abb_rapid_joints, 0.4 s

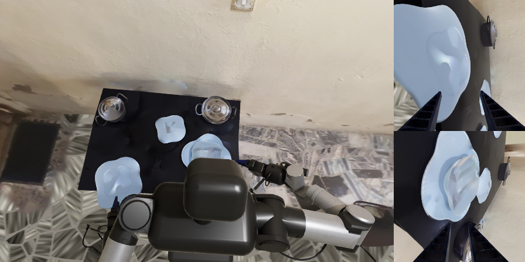R joints 16 -87 24 -123 -149 24 67, 240 -182 127, 26 79 -56, 18 53 83, 26. L joints 76 31 -5 -102 27 -46 2, 23 423 87, 87 27 -42, 45 -9 89, 57. Camera 35 13 1234, 31 2 -95, 5 -100 -1
T_ROB_R: MoveAbsJ [15.8,-86.7,24.2,-122.5,-149.4,24.4,67.1], vmax, fine, tool0;
T_ROB_R: g_MoveTo 25.8;
T_ROB_L: MoveAbsJ [75.7,31.1,-4.8,-102.4,27.0,-46.2,2.5], vmax, fine, tool0;
T_ROB_L: g_MoveTo 56.9;

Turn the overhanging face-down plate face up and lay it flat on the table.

T_ROB_R: g_MoveTo 26.3;
T_ROB_L: MoveAbsJ [68.3,27.9,-14.4,-82.4,27.1,-63.8,-7.7], vmax, fine, tool0;
T_ROB_L: g_MoveTo 55.7;
